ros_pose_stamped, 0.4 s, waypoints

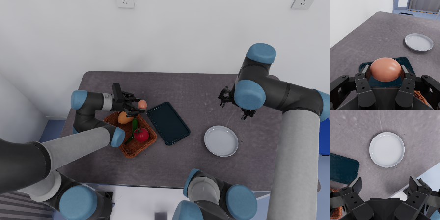R 323 -302 324, -5 0 -100, -65 -76 3, 85. L 421 95 233, 28 -79 -55, -94 -33 0, 53. Camera -86 -33 967, 55 1 -84, 0 -100 -2
right_pose: {position: {x: 0.3226, y: -0.3021, z: 0.3236}, orientation: {x: 0.937, y: -0.350, z: -0.023, w: 0.006}}
right_gripper: {position: 0.0850}
left_pose: {position: {x: 0.4207, y: 0.0946, z: 0.2333}, orientation: {x: 0.719, y: -0.510, z: 0.386, w: 0.274}}
left_gripper: {position: 0.0527}

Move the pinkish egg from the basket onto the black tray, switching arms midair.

right_pose: {position: {x: 0.3863, y: -0.1870, z: 0.2956}, orientation: {x: 0.973, y: -0.174, z: -0.058, w: -0.142}}
left_pose: {position: {x: 0.4212, y: 0.0920, z: 0.2317}, orientation: {x: 0.717, y: -0.511, z: 0.385, w: 0.275}}
left_gripper: {position: 0.0125}
